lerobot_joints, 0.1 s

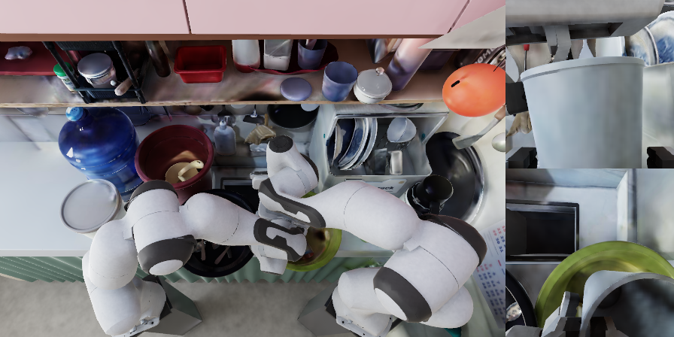R joints -47 -14 35 -142 5 127 79, 347 -117 269, 0 -9 -100, 1 -100 9, 6. L joints -2 25 -14 -127 123 101 -102, 336 -149 219, 97 -26 0, -25 -96 -9, 78. Camera -135 -12 1233, 51 0 -86, 0 -100 0
{"right_j1.pos": -47.4, "right_j2.pos": -14.2, "right_j3.pos": 34.9, "right_j4.pos": -142.3, "right_j5.pos": 5.1, "right_j6.pos": 127.4, "right_j7.pos": 78.9, "right_grip.pos": 8, "left_j1.pos": -1.6, "left_j2.pos": 25.4, "left_j3.pos": -14.4, "left_j4.pos": -126.6, "left_j5.pos": 122.6, "left_j6.pos": 100.8, "left_j7.pos": -102.5, "left_grip.pos": 100}

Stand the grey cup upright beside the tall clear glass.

{"right_j1.pos": -47.5, "right_j2.pos": -14.6, "right_j3.pos": 34.7, "right_j4.pos": -142.7, "right_j5.pos": 5.1, "right_j6.pos": 127.5, "right_j7.pos": 78.6, "right_grip.pos": 2, "left_j1.pos": -3.4, "left_j2.pos": 21.9, "left_j3.pos": -17.0, "left_j4.pos": -132.2, "left_j5.pos": 118.4, "left_j6.pos": 98.1, "left_j7.pos": -103.5, "left_grip.pos": 100}
